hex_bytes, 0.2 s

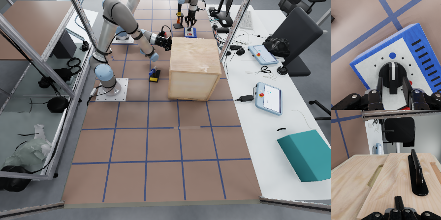R 97 776 1028, 93 17 -32, 16 -99 -6, 0. L 278 896 1534, 0 100 -1, 85 0 -53, 31. Camera 996, 1 88 48, 100 -2 0

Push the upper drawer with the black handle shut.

7FA8007FF800800800FF580F80D85C8007FF7EAA4E
